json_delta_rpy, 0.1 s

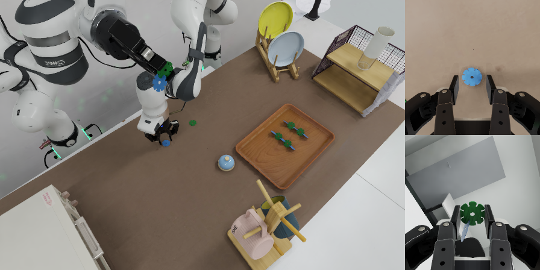R 564 -201 638, 100 7 6, -3 -40 92, 32. L 325 -114 35, 2 3 -100, -32 -95 -3, 43. Camera 877 -376 957, -42 36 -83, 65 76 -1

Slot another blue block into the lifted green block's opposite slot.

{"right": {"position": {"x": -0.6, "y": 0.0, "z": -0.2}, "rotation": {"roll": 4.1, "pitch": 0.2, "yaw": 0.3}, "grip": 0.00}, "left": {"position": {"x": 0.2, "y": -0.3, "z": -0.5}, "grip": 0.48}}
